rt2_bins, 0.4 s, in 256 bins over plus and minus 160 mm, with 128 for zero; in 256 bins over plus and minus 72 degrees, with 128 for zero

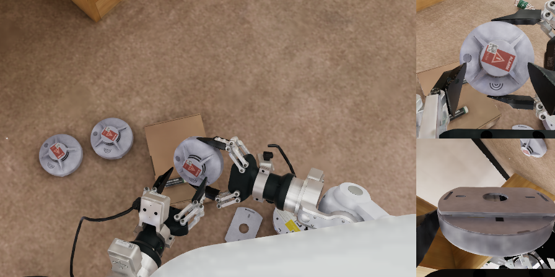R 364 23 215, 50 85 -18, -67 25 -70, 97. L 331 38 236, 75 -52 -41, -49 -85 18, 67. Camera 102 37 1192, 30 -5 -95, -16 -99 0

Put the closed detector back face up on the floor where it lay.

0 128 128 128 128 128 128 109 135 122 125 128 128 128 84
